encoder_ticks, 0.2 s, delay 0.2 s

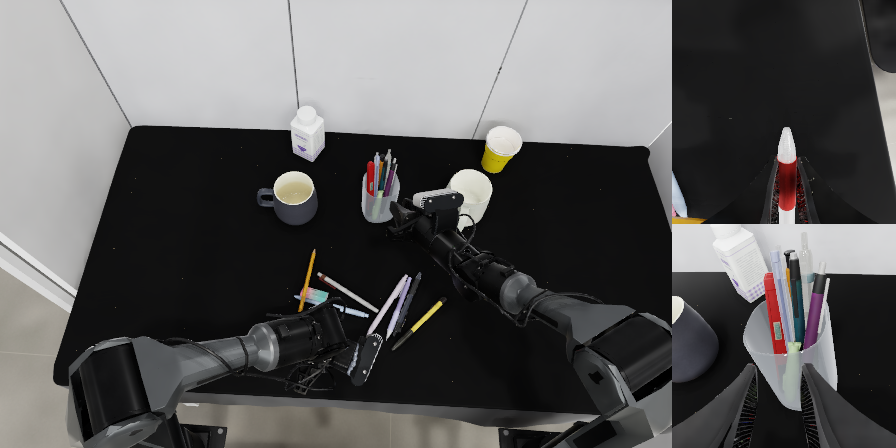R joints 29 99 -49 1 -23 15, 416 -69 121, 80 46 -39, 38 -88 -28, 23. L joints -63 90 -54 11 59 43, 153 81 50, 10 6 -99, -93 36 -7, 9. Camera -48 51 900, 48 0 -88, 2 -100 1
2375,3180,1491,2060,1788,2221,23,1326,3074,1432,2174,2714,2533,9

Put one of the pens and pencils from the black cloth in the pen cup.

2376,3107,1472,2074,2067,2370,23,1415,3030,1352,2166,2694,2435,0
